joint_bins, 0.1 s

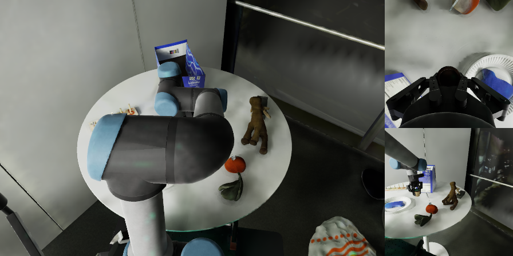R joints -174 -80 109 -115 -101 111, 486 141 61, -5 -19 -98, -97 25 0, 41. Camera -202 -4 870, 66 11 -75, 17 -99 0

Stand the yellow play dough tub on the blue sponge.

135 124 132 132 129 145 1
